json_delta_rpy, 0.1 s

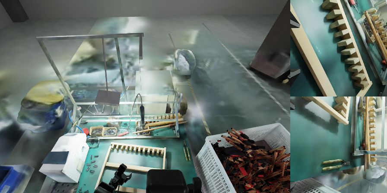R 264 -226 135, 82 11 -56, 13 -99 0, 107. L 304 235 119, 66 -31 -68, -50 -86 -9, 71. Camera -46 64 1303, 70 4 -71, 4 -100 -1

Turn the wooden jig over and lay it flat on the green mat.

{"left": {"position": {"x": 5.4, "y": -0.8, "z": -2.9}, "rotation": {"roll": 1.2, "pitch": 1.3, "yaw": -3.6}}}
